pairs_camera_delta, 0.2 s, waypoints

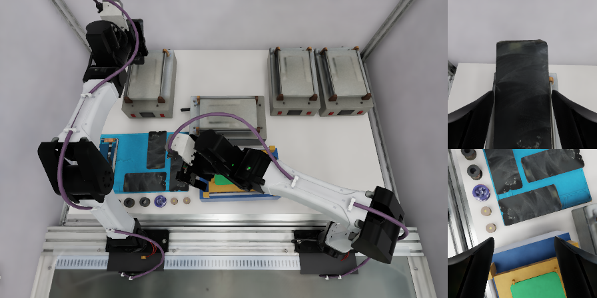R -94 53 696, -75 4 66, 24 -92 32, 73. L -293 -348 755, -3 -81 58, 100 -3 1, 68. Camera 844, 0 -34 -94

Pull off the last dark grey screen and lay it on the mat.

R: position x=+46 y=-2 z=-9 rotation rx=-1.1 ry=+2.6 rz=+2.8 grip=+1 | L: position x=+2 y=+11 z=+30 rotation rx=-2.7 ry=+0.6 rz=+0.2 grip=-6
